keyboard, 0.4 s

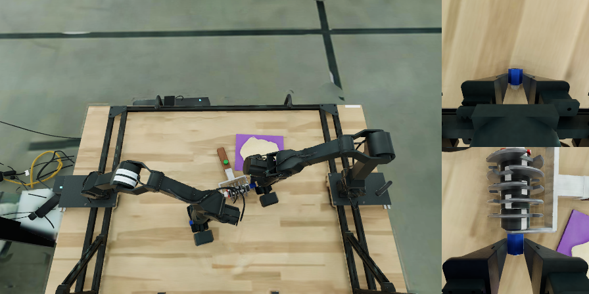R 113 1006 311, -31 95 1, -30 -11 95, 19. L -111 1028 179, -33 94 -10, -27 1 96, 21. Camera 1042, -1 91 43, 100 1 0

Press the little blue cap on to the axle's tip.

R> x19 L> d3 r11 w2 e1 x21
